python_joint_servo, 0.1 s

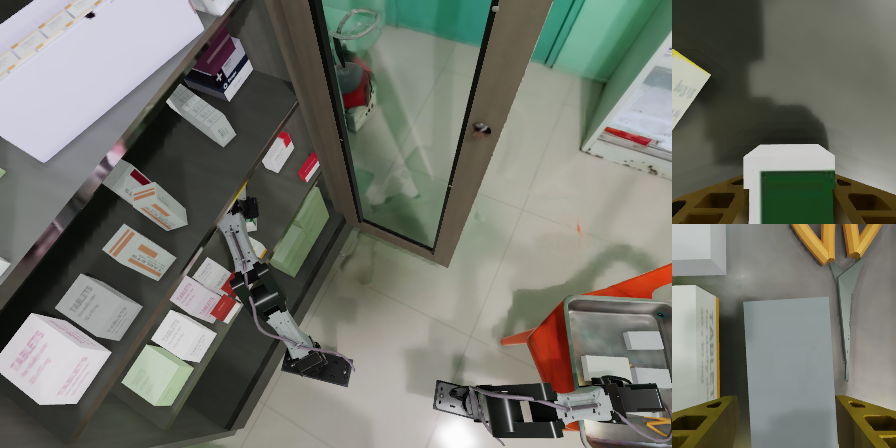R joints -73 84 47 -27 4 7, 86 -551 65, 7 -45 -89, -99 -16 0, 47. L joints 40 121 111 -54 10 18, 412 540 147, 45 16 -88, 34 -94 0, 30. Camera -14 -2 1273, 34 20 -92, 23 -97 -13
right.servo_j([-1.277, 1.463, 0.829, -0.473, 0.070, 0.116])
right.gripper.move(0.047)
left.servo_j([0.699, 2.109, 1.945, -0.937, 0.175, 0.315])
left.gripper.move(0.030)

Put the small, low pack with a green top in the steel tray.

right.servo_j([-1.272, 1.439, 0.865, -0.526, 0.060, 0.104])
left.servo_j([0.674, 2.094, 1.947, -0.941, 0.172, 0.299])
left.gripper.move(0.000)
